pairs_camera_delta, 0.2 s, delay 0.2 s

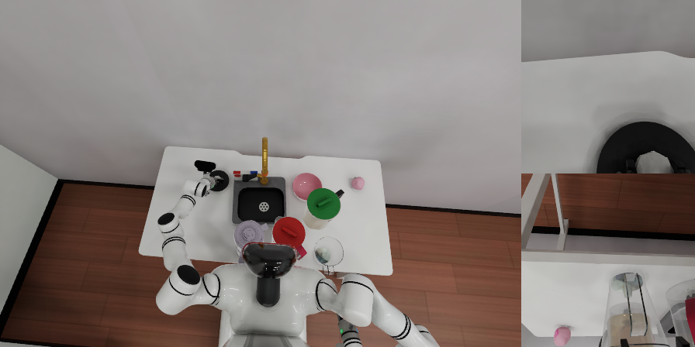R 296 457 1085, -4 -51 86, -100 4 -1, 51. L -227 30 1423, 9 -9 99, 98 16 -7, 41. Camera 1345, 0 -42 -91

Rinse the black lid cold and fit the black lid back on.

R: position x=+0 y=+0 z=+0 rotation rx=+0.1 ry=+0.0 rz=-0.1 grip=+1 | L: position x=+0 y=-8 z=-19 rotation rx=-0.2 ry=-0.1 rz=+0.0 grip=-41
